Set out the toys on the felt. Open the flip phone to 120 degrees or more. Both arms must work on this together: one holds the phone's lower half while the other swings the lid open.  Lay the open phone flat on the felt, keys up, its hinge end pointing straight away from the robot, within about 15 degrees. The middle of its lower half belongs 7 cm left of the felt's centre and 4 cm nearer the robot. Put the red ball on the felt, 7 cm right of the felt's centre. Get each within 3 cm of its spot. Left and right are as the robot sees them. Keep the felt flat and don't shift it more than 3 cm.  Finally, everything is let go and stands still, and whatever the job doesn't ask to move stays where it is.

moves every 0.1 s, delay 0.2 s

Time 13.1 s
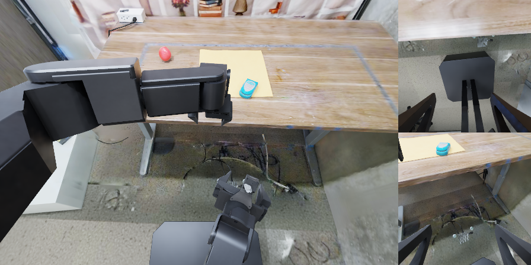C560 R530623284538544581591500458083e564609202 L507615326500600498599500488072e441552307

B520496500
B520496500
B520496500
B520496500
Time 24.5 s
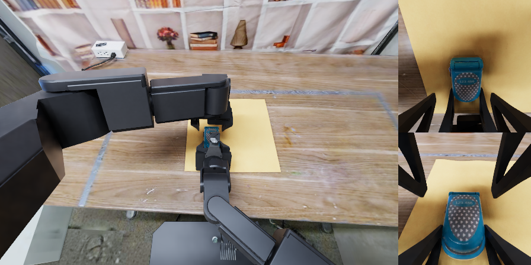C559 R504633318501544590600500499052e560611228 L503623324500600495600500496072e440556305

R501503498 L500506497
R501503498 L500504498
R501503498 L500505497
R500502498 L500504497
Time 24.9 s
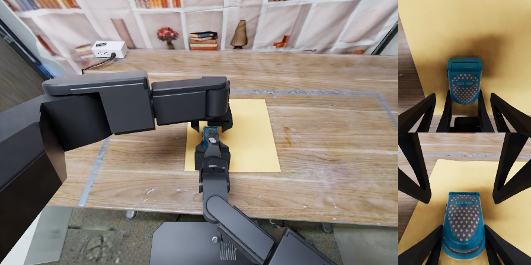C559 R504633318501544590600500499052e559611229 L503625323500600494600500498072e440558305

R501502499 L500504497
R502502499 L500504497
R502502499 L500503499
R502501499 L500502499
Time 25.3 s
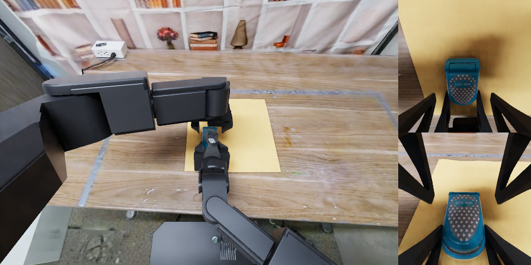C559 R503633318500544590600500500052e559611229 L503625323500600494600500498072e440558305

R502501500
hold
hold
L500506498500500500491
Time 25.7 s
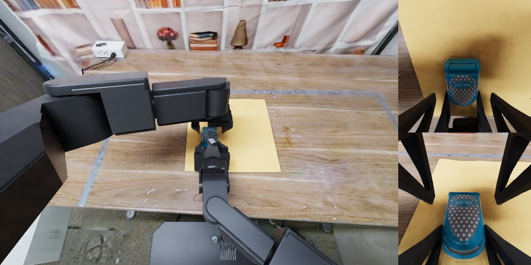C559 R503633318500543590600500500052e560610229 L504626323500600493600500499072e440558304

L500510497500500500491
L499512496500500500495
L499509498
L499507500
L499507501
